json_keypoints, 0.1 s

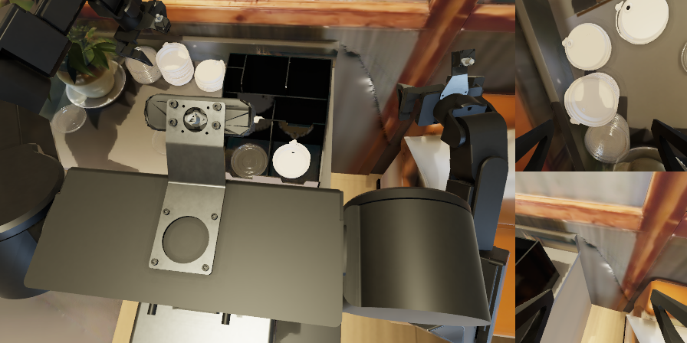R 509 -332 216, 87 23 -43, 25 -97 0, 99. L 638 279 158, 13 -26 -96, -94 28 -21, 99. Base. Camera 56 -84 773, 39 11 -92, 12 -99 -7
{"right": {"points": [404.6, -358.8, 267.6, 494.3, -273.8, 215.5, 524.3, -389.2, 215.6]}, "left": {"points": [621.6, 309.7, 272.7, 581.7, 295.5, 145.5, 693.6, 261.8, 170.2]}, "base": [0.0, 0.0, 0.000]}

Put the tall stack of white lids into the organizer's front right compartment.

{"right": {"points": [404.6, -358.7, 267.3, 494.3, -273.7, 215.4, 524.3, -389.1, 215.4]}, "left": {"points": [636.8, 299.4, 272.8, 595.1, 296.0, 145.5, 702.9, 249.6, 167.4]}, "base": [-0.1, 0.0, 0.000]}
